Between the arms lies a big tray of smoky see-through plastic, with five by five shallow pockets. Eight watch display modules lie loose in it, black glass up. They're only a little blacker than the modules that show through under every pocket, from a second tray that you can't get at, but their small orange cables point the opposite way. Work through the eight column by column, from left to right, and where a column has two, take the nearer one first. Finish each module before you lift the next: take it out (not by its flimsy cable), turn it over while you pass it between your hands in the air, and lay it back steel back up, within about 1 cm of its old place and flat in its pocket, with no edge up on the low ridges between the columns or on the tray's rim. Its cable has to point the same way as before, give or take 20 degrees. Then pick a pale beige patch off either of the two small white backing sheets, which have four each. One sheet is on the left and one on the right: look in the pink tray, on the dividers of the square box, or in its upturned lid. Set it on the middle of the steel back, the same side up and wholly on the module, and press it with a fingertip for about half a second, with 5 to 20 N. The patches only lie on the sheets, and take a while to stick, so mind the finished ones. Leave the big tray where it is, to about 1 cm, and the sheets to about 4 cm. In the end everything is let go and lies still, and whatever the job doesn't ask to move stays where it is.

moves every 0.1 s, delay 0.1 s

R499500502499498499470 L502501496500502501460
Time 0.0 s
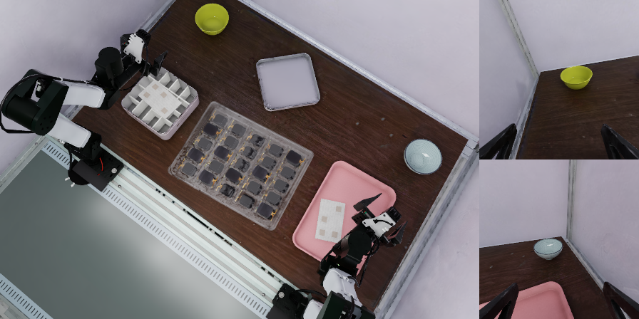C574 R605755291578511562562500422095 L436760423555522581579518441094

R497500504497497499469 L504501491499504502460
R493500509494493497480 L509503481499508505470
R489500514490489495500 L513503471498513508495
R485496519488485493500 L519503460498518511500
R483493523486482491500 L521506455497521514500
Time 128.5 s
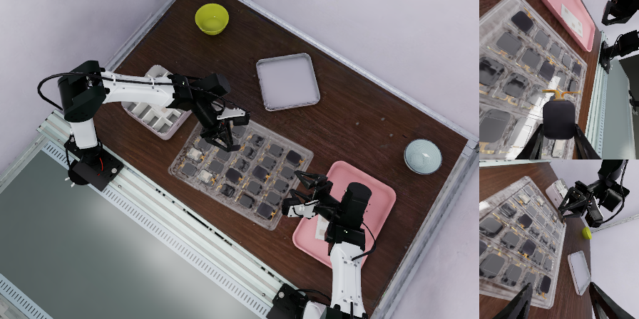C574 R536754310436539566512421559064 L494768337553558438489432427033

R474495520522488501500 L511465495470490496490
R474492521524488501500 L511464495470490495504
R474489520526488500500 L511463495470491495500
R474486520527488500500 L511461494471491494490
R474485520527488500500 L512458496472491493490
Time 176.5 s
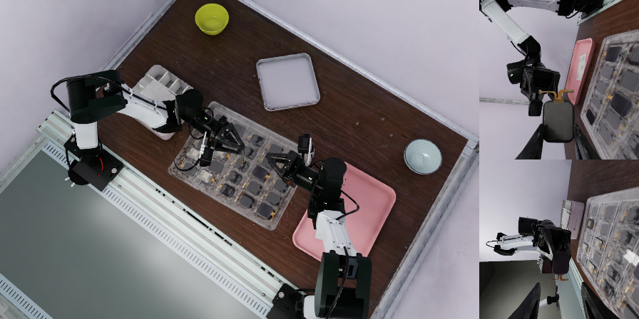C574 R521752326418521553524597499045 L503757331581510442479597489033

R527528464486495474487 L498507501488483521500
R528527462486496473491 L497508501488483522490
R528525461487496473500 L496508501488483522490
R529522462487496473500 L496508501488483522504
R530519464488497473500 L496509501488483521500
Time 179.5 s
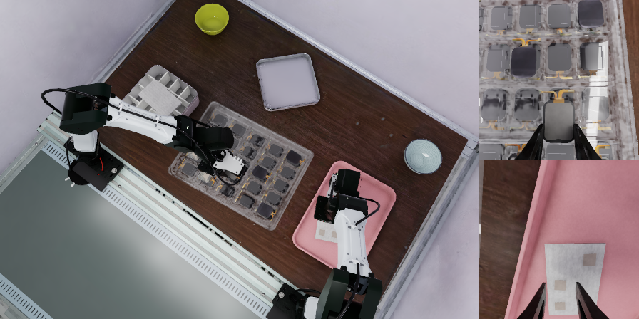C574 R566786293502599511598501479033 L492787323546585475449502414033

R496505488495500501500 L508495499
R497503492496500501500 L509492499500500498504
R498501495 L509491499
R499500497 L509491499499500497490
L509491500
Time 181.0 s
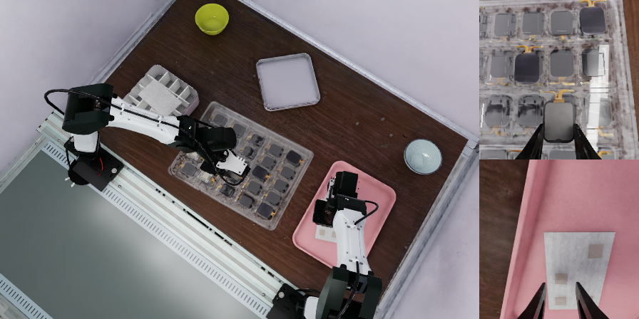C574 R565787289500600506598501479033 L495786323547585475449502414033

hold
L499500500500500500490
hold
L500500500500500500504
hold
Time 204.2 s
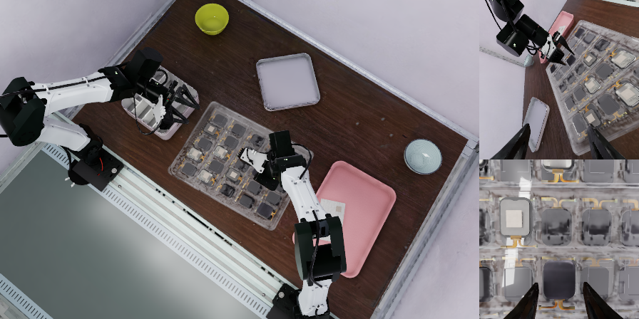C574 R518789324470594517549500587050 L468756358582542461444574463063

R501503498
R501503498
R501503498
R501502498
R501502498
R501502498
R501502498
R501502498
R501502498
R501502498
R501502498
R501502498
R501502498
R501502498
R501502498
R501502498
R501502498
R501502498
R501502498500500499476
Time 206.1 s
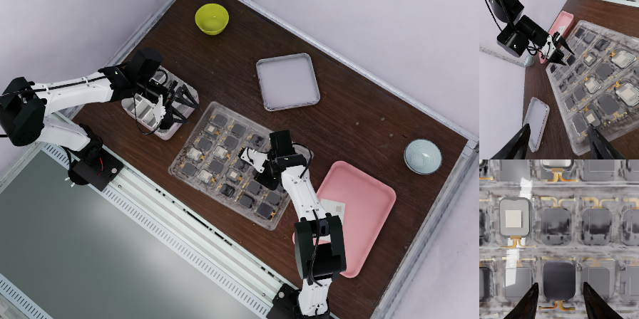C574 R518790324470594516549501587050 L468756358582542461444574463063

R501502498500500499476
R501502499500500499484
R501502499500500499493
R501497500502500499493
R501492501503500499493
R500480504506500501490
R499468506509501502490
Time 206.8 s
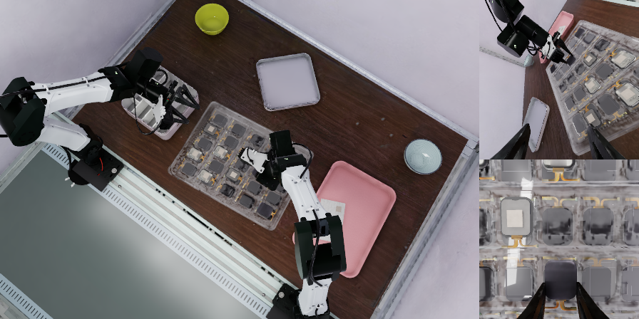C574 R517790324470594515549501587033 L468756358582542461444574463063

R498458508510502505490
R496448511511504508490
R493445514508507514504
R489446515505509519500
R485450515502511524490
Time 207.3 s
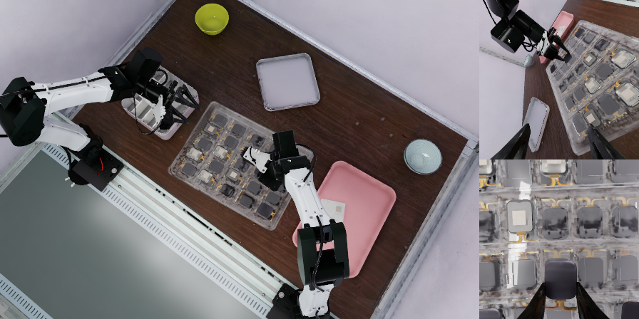C574 R519785323469593518553502584033 L468756358582542461444574463063

R483452515500512527490
R481454513499512528490
R480454513498512529504
R479455513497511530500
R479456513497511530490
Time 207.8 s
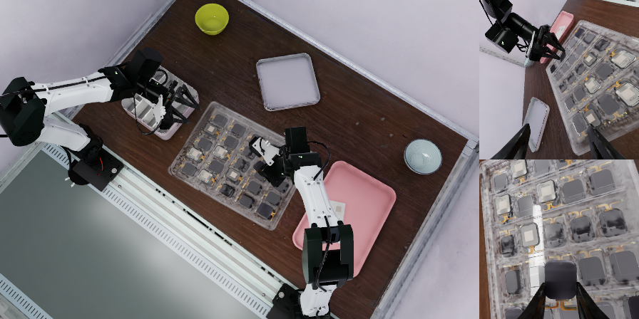C574 R517779325451586517565522573033 L468756358582542461444574463063

R480458513497511530490
R480460512496511530490
R480461513496511530504
R481462513497511530490
R482463512497511530493 L503500497501501498500
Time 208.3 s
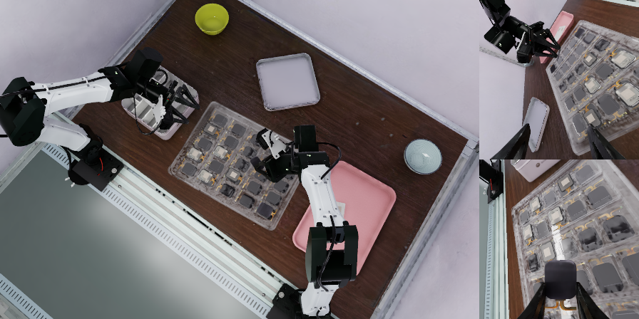C574 R514772326433572518567548557033 L468756358582542461444574463063

R483464511496511530493 L505499495502502497500
R484461512497511530493 L512499491503504493500
R484458513498511530490 L516499488504506490500
R485456512499511530490 L522500483505509486500
R485451513501510529490 L526500481506511483500
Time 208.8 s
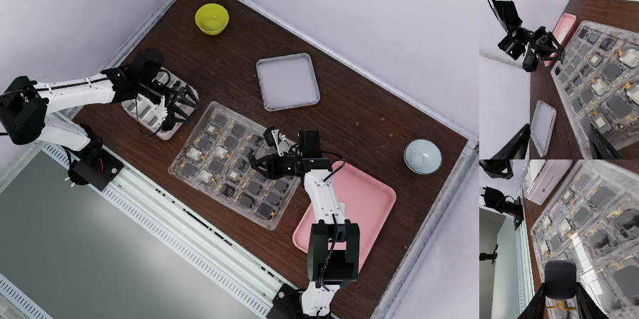C574 R511772327420556521560573535033 L471755357584538460449580468063

R485446514503510529504 L529496479507512480500
R485439515505510529490 L530492478507513477500
R486436514505510529493 L529489478507513476500
R486436514506509528493 L528487478508513475500
R486436513506509528493 L527486478508514475500
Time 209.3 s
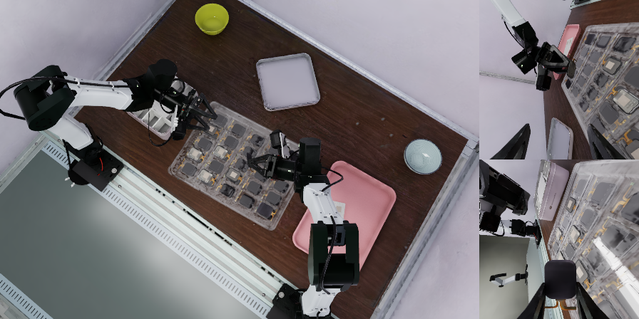C574 R508770328413537532542590511033 L483756351584524452463591481063

R487436512506508527490 L527484477509514475500
R487435510507508527490 L528481478509514475500
R486436509507508526490 L530477479509513474500
R486442506507508524490 L529477479508511476492
R488449506506508521490 L525481479507509480492
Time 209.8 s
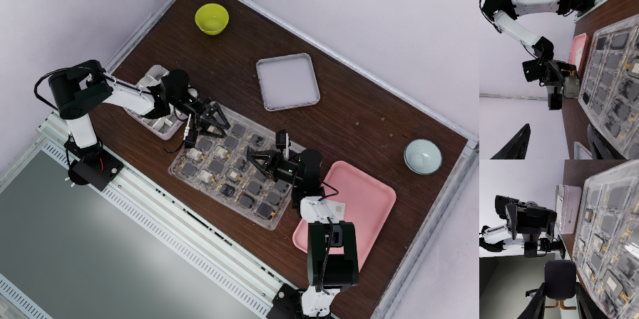C574 R506762331412516545516599497033 L494755344580509440484599494062

R492456506507506516504 L517484484505506486495
R494461505509503511500 L513486486503504490500
R496465503511501507490 L511489488502503493500
R495470501511499504490 L512493488501502495500
R495473500511499502490 L511496489
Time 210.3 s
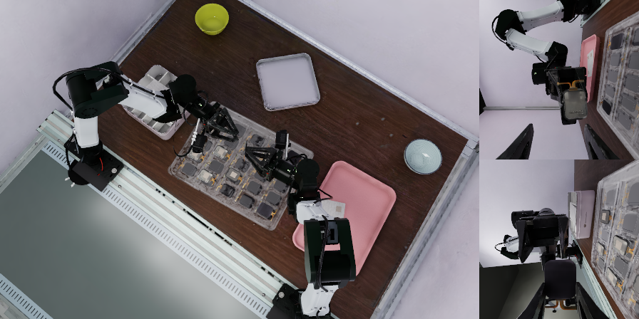C574 R505757333414505552501600492033 L500752339576501435499600500056

R495475499511498501504 L511497491
R495477499510498501500 L511497493
R496479499509499500490 L512497494
R498482500507499500490 L512498494
R499486500506500500490 L510498496
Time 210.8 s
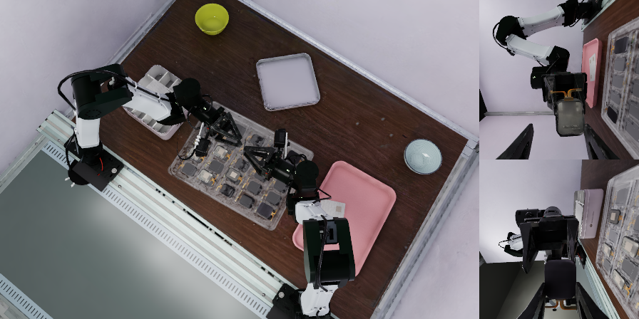C574 R504754332414501551500600497033 L502751335574500433501600501056

R500488501505500500504 L509499498
R500491501503500500500 L507499499499497500500
R500495501501500500490 L507499500499497500500
R500497501 L506499500
L506499500
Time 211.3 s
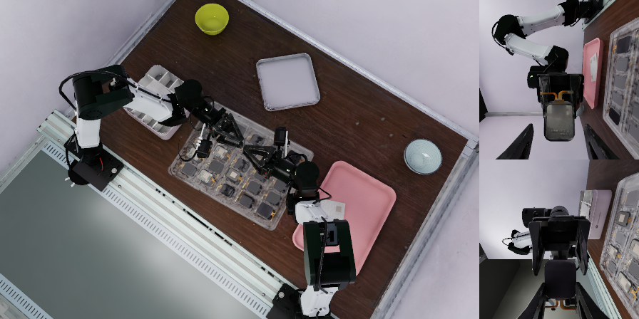C574 R504751332414499551499600502033 L503751335574500433501600501056

R500502501499500500504 L505499500
R500503501 L503499500
R500503500499500500490
R500504500
R500504500
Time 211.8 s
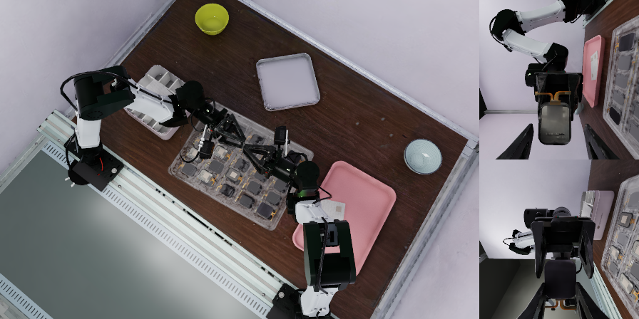C574 R504750332414498551499600502033 L504751335576500435501600500056

R500503500499500500504
R500503500499500500490
R500503500499500500493
R500503500499500500493
R500503500499500500493
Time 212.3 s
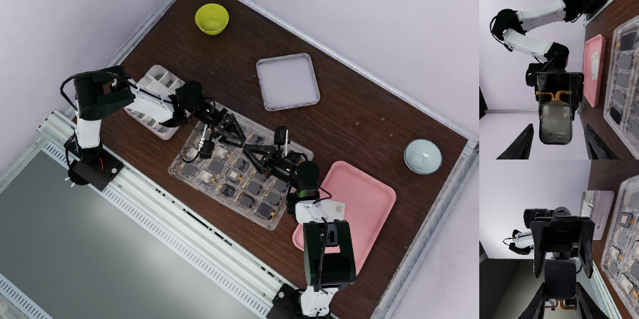C574 R504750332414498551499600502033 L504751335576499435501600500056

R500503500
R500503500
R500503500
R500503500
R500503500
R500503500
R500503500
R500503500
R500503500
R500503500
R500502500
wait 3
L500500500500500500470
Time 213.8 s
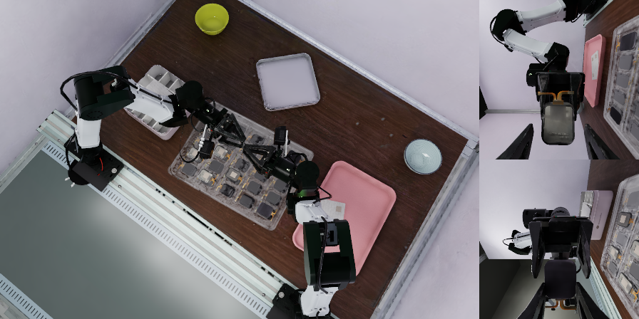C574 R504750333414499551499600502033 L504751335576499435501600500056

L500500500500500500470
L500500500500500500480
L500500500500500501493
L500500500500500501493
L500500500500500501493
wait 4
R500500500500500500514
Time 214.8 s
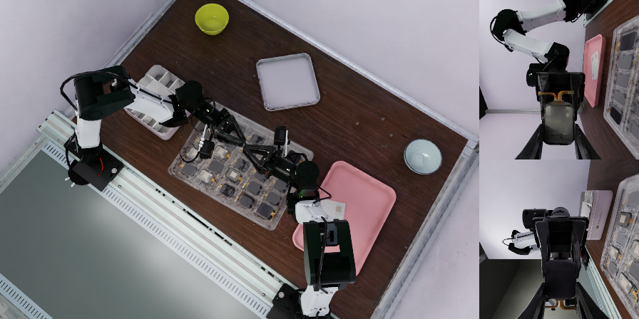C574 R504750333414499551499600502033 L504751335576499435501600500033

R500500500500500500513
R505500498500500500511
R510500496 L500497500
R518502491499500498500 L501496500500499499490
R524503485499500496500 L502497499499498500490
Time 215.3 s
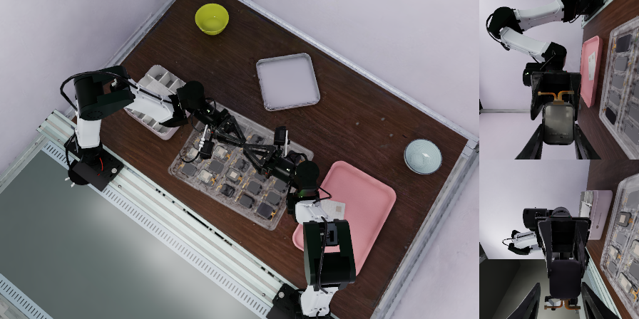C574 R504751332414499551499600501046 L504752335576501435498600499033

R532504478498500491500 L503500498497495505490
R534500474500499487500 L504503497495493509490
R532500471500497481500 L506507498492489514490
R530508469498496477500 L506512499489487519490
R528519466494496474500 L507518500487485523490
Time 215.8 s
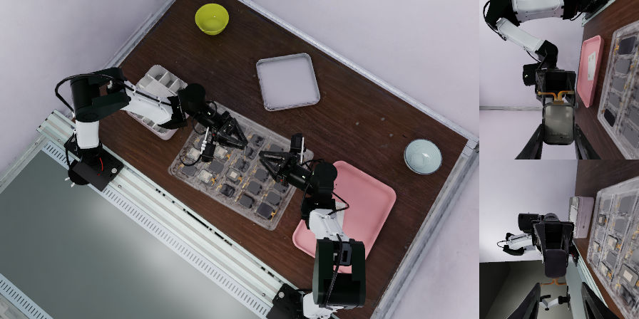C574 R516752327416511553512599498046 L506752333578504438492600496033

R528523466492496473500 L506522500486484525490
R528523466491496472486 L506524501486483526490
R530523465491496472486 L505524501486483526490
R531522464491497471491 L505524502486482526490
R532520464492497471500 L506521502486482525490
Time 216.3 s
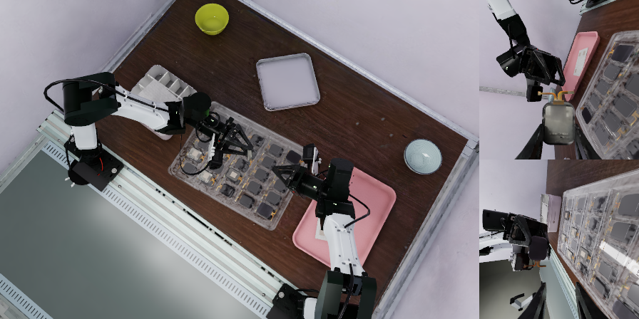C574 R526758317423541549541590490032 L508757330584519450468593481033

R532517464492497471500 L508518502486482524490
R533515466493497471500 L510514503486482522490
R534513467494497471500 L510512503486482522490
R535513468494497471500 L509512502486482522490
R535511469494497471500 L508512501486483522490
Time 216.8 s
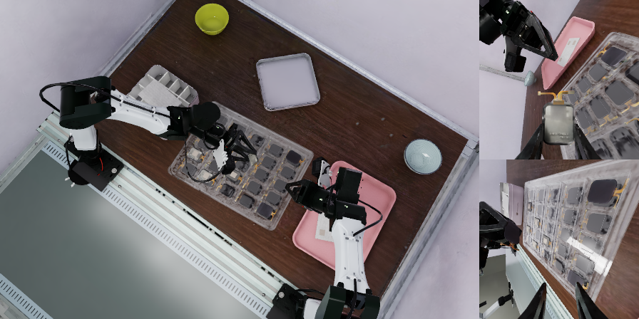C574 R537766306440568542568571482032 L511764329584538461448577462033

R536511470494497470500 L507513501487483522490
R537510470494498470500 L507515501487483522490
R538511470493498470500 L506518501487483523490
R538513468493498471500 L506522500486482524490
R537516466491498471500 L505528499486482525490
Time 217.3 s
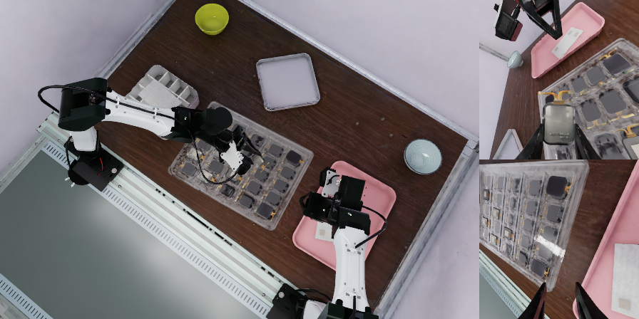C574 R548769298466587536588542480032 L514764327580552469441557443033

R536519464490499472500 L504533499486483527490
R537518466490499472500 L503534498486483527490
R532519468489499476500 L503532498487483527490
R528521471488499479500 L502531498487483526490
R519525475486498486500 L501532497487484526490
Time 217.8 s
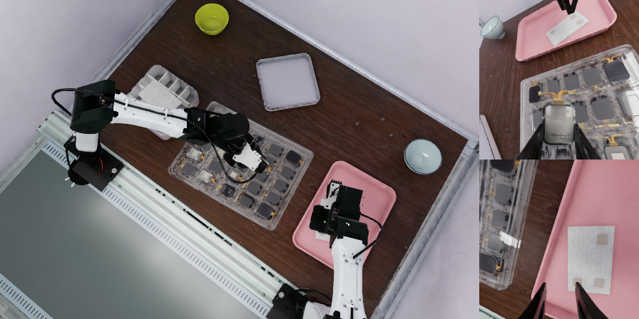C574 R560776288494596527597512478032 L517769326568568474440532427033

R513527478486499492500 L499533498488485524490
R508523483488499496500 L498529499491488519490
R504522485489499499500 L496530499493490517490
R503519488490499500500 L496529498495492514490
R502518489490499500500 L499528498496494512490
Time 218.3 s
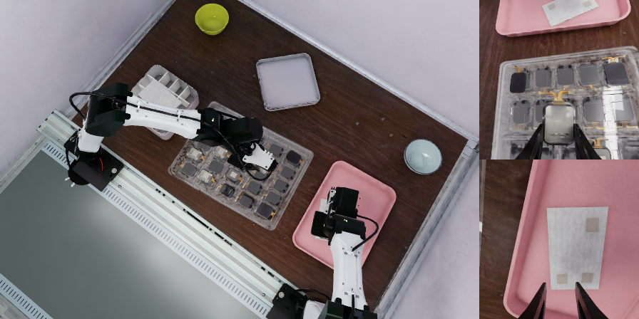C574 R563783282501599514598502478032 L517775325555579475446511417033

R501515491492499500500 L499525499497495509490
R502508493496499500500 L500523500498496507490
R502503495 L500520500498497505490
R502502495 L502520500499498504490
R501502495 L502521500499498504490
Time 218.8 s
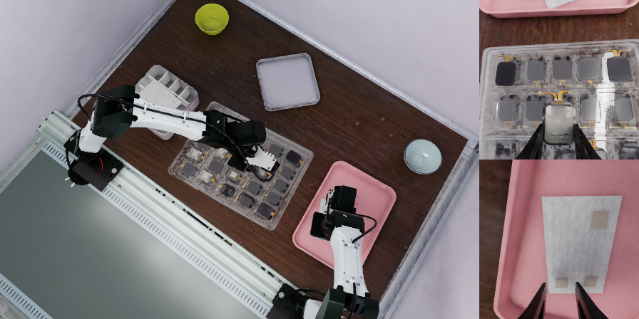C574 R563787281500600507598501478032 L516780325549583475448505415033

R501502496 L502522500499498504490
R501502496 L502520500499498504490
R500502497 L503516500499498503490
R501501498 L503513500
L504511500
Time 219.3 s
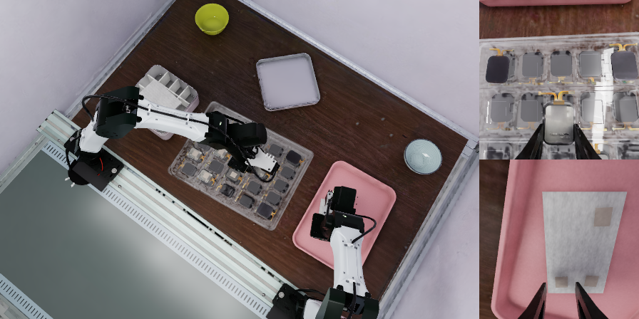C574 R563788280500600506598501480032 L515783325547585475449503414033

L504511500
L504511500
L503511500
L502507500
L502501500
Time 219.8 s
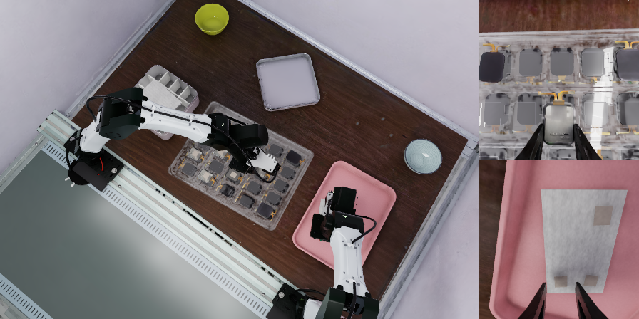C574 R563788280500600506598501480032 L515786325545586475450501414033

L503497500
L503497500
L503497500
L503497500
L502497500
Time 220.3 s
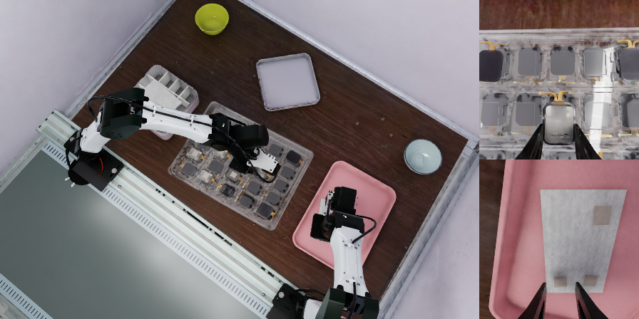C574 R563788280500600506598501480032 L516787325545586475450501413033

L501498500
hold
hold
R500503499498500500494 L499502500
R500505498497499500494 L498505500
R500508497495499501500 L497507499500500501490
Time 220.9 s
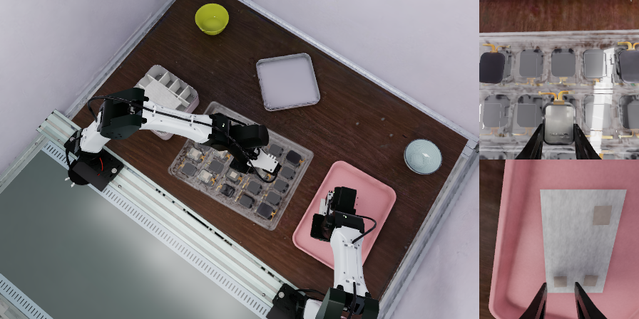C574 R563788280500600506598501480029 L516786325546585475450501413033

R500508497495499501500 L496508500
R500509496495499501500 L494512500500500504490
R500508497495499501500 L493514500500500504490
R500508497496499501500 L493515500500500504490
R499506498496499501500 L493515500500500504490
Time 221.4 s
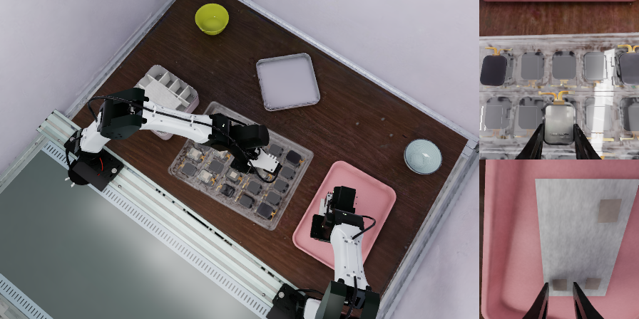C574 R563790278500600502598501480027 L517786325547585475450502413033

R500504499 L493514500500500504490
R500502500 L493513500500500504490
R500502500 L494512500500500504490
R500502500 L494511500500500504490
R500502500 L494509500500500503490
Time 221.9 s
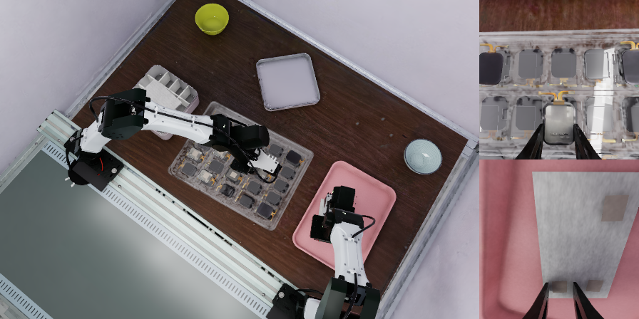C574 R563791278499600500598501480027 L516788325546585475450501413033

R500502500 L495505500
L495503500
L496502500
L497502500
L498500500
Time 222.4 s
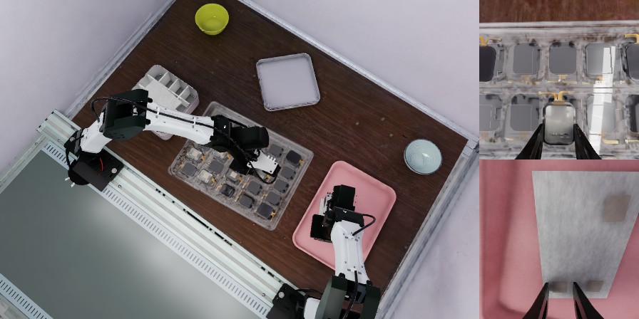C574 R563791278499600499598501480027 L516790325544586475450501413033

L498500500
hold
hold
hold
L498500500
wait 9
R500502500500500500484 L498500500500500501514
R500502500500500500484 L499500500500500501507
R499502499500500500489 L499500500500500500505
R499502499
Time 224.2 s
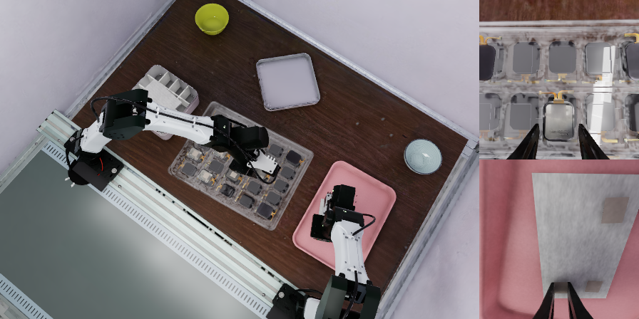C574 R563791278499600499598501481015 L515790324544586475450500413042

R499502499
R499502499
R499502499500500501507
R499502499 L501495501
R499502499 L502490501500500498500
R500498500502500500500 L504477501500500494500
R500493502504500499500 L505464501500500491500
R500483507509499497500 L503451506501502486500
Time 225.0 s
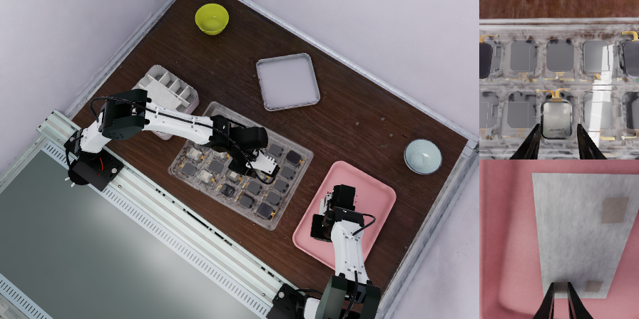C574 R563791278499600499598501481015 L514790324543587475450499413040

R500473512514498496500 L505439511503503481500
R495467519516495496500 L497440518505507477500
R491466523516492496500 L492446523507510474500
R490476518510492497500 L497460521506509477500
R485481522507488497500 L497465520507511476500
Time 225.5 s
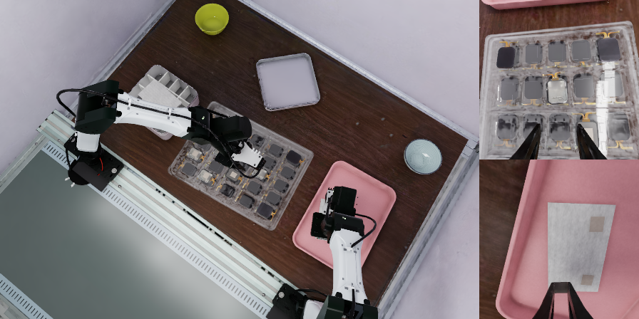C574 R562785282502599512599500484015 L505778329551583476447509416040

R482483527506485497500 L496466518507514475500
R481484527506485498500 L494469515507514476500
R478489527503483498500 L492463519508514474524
R477491527502482498500 L494458519509516472524
R478491526502483498500 L494462516508515474516
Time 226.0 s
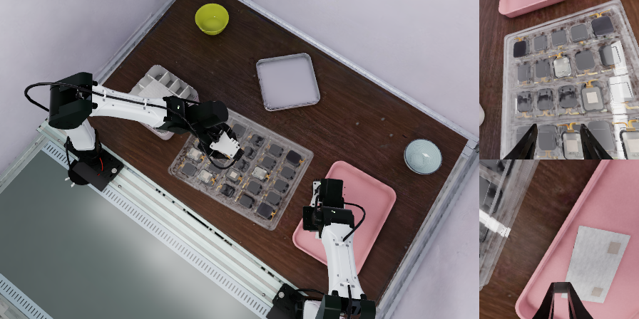C574 R556782289502599515600498502015 L495774337560577477440523423055

R477491526502481498500 L491463518508516474500
R476490526501481498500 L490463518509517473500
R478490525501482498500 L490467515508516476500
R476491525501481498500 L488465516509517475500
R475492522500480498500 L486464516510518474500
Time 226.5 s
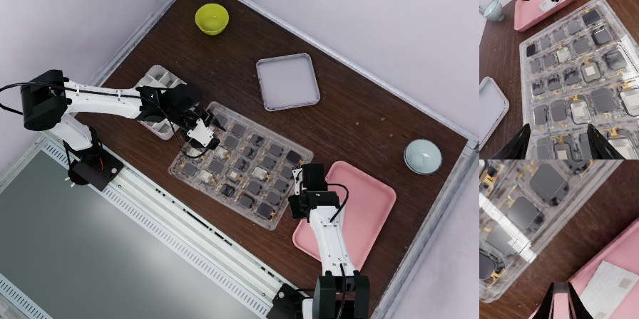C574 R547782299500599515597496524015 L484769345570567475437540433063

R477491519500482498500 L487468514510517476500
R475491521499480498500 L483468516511518476500
R474491521499480498500 L482466515511519475500
R477491518499482498500 L484470513510518477500
R473492520498479498500 L481471513510518478500
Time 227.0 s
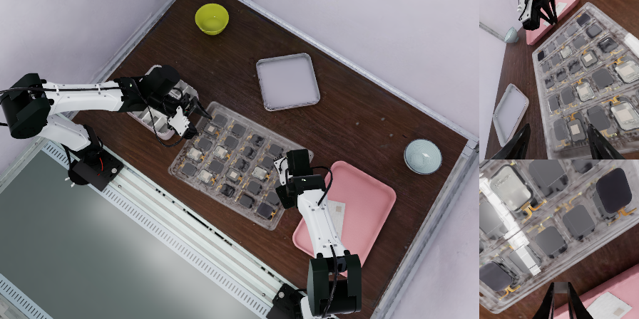C574 R538782308498599514589495545015 L474764354578556471439557446063

R471492520498477497500 L478473510510520479500
R466491526498474497500 L483478505507517483500
R464492526498472497500 L490483500505513487500
R475491515498480498500 L499487491503511491500
R478492512497481498500 L502488490501509493500
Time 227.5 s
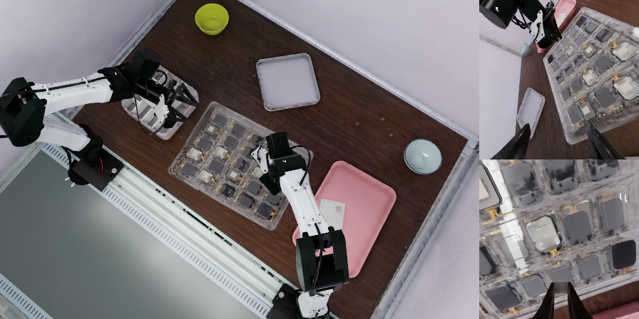C574 R527782319497599513573493568015 L467759361582547467443571458063

R481492509496483498500 L503488493501506494500
R480492512497483498500 L504488494500506494500
R480497509496484498500 L504489496500504494500
R484500502495487498500 L504491498500503495500
R487500501495489498500 L504492501501501496500
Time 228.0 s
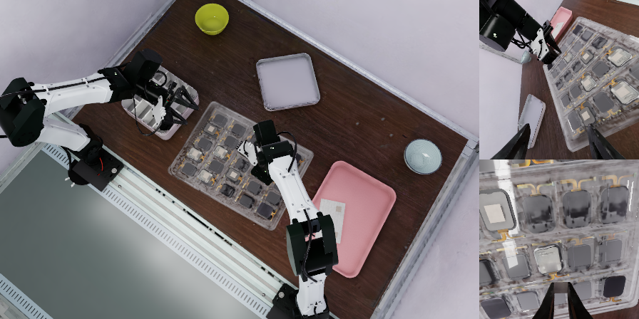C574 R521783325498600510559493581015 L467758358582544462443572461063

R490498499496492499500 L504494502
R492497497497494499500 L503496503
R494497496497496499500 L502497503
R494499496497497499500 L502498502
R494501496497497499500 L501499502
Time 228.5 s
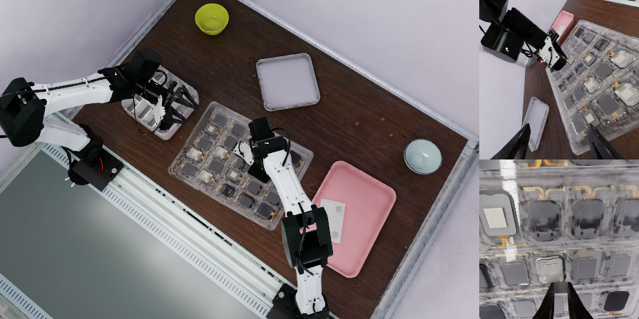C574 R519786326499600505553496585015 L468756358582542462445574462063

R494501496497497499500
R495497497498498500500
R495494497
R495491498
R495491498
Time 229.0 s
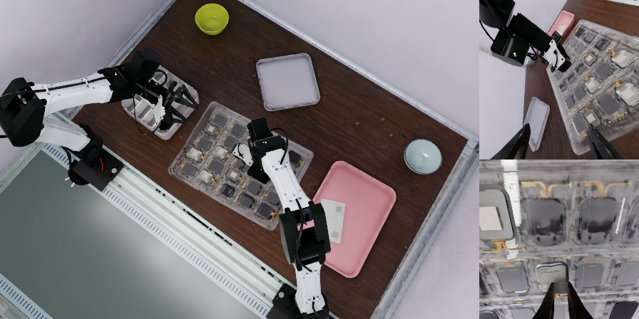C574 R518789326500600503552498586015 L468756358583541462445575463063

R495491498
R495491498
R495491498
R496493498
R498495498
R499496499
R500496500
